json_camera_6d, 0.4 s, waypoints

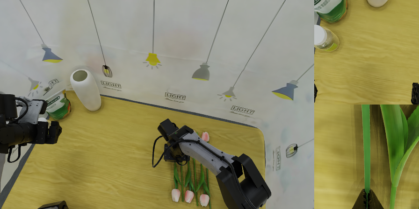R 79 235 872, -1 51 86, 100 5 -2, 4. L -370 83 663, 1 4 100, 100 6 -1, 94. Camera 895, 2 -50 -87
{"right": {"position": [0.079, 0.235, 0.872], "rotation": [0.058, -0.860, 0.506, 0.998, 0.053, -0.024], "gripper": 0.004}, "left": {"position": [-0.370, 0.083, 0.663], "rotation": [0.062, -0.997, 0.039, 0.998, 0.062, -0.014], "gripper": 0.094}}

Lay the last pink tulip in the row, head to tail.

{"right": {"position": [0.083, 0.239, 0.874], "rotation": [0.057, -0.857, 0.512, 0.998, 0.055, -0.018], "gripper": 0.019}, "left": {"position": [-0.370, 0.083, 0.663], "rotation": [0.063, -0.997, 0.039, 0.998, 0.063, -0.016], "gripper": 0.094}}
